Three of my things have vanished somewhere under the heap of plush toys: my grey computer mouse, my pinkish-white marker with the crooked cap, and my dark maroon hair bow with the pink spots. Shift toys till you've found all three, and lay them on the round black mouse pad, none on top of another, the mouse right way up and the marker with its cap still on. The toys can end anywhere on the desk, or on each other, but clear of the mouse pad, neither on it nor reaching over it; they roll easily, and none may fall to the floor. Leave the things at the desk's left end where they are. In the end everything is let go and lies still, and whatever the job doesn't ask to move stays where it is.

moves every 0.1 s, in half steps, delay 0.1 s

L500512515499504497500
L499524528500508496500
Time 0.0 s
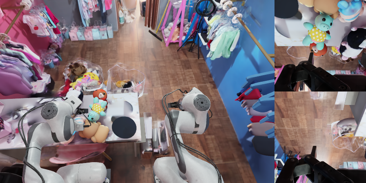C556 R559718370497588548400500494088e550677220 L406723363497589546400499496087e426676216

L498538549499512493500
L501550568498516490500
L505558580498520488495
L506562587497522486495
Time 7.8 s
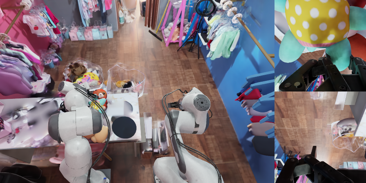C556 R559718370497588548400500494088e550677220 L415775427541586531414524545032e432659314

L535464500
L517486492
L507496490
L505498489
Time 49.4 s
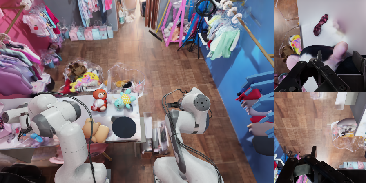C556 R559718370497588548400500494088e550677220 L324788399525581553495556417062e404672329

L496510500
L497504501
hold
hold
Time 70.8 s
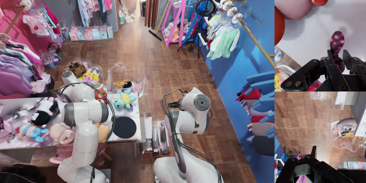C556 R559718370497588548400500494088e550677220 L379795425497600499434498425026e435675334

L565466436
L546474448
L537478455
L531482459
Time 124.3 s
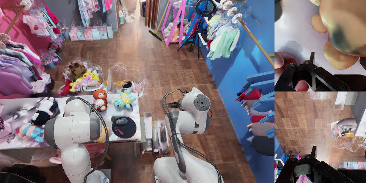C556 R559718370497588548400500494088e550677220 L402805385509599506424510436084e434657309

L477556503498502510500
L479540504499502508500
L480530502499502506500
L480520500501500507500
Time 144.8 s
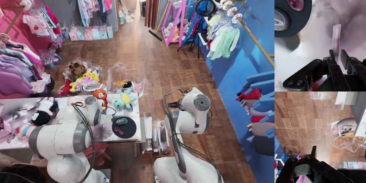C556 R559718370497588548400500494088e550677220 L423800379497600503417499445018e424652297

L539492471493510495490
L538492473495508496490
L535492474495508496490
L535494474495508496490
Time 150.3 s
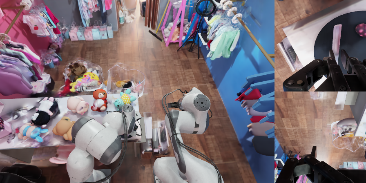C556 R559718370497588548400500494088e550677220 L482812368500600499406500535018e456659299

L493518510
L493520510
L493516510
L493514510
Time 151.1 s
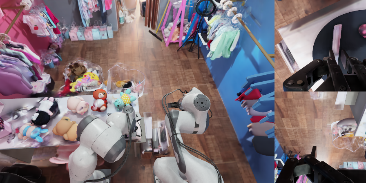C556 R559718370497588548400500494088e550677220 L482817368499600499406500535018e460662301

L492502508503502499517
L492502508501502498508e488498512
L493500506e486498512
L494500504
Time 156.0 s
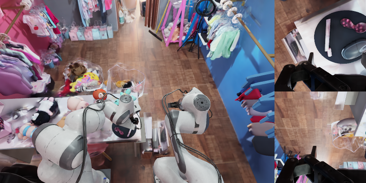C556 R559718370497588548400500494088e550677220 L481784369500600501406499535088e424650291

hold
hold
hold
hold
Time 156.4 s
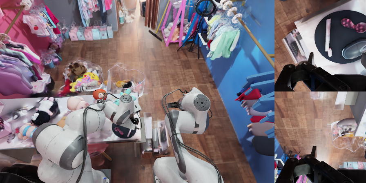C556 R559718370497588548400500494088e550677220 L481784369500600501407499536088e424650291

hold
hold
hold
hold
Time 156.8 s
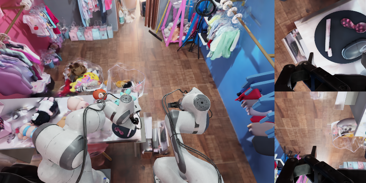C556 R559718370497588548400500494088e550677220 L481784369500600501407499536088e424650291

hold
hold
hold
hold
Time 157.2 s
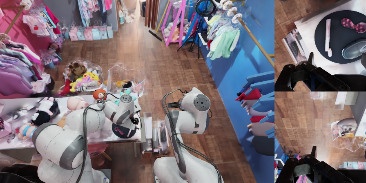C556 R559718370497588548400500494088e550677220 L481784369500600501407499536088e424650291

done
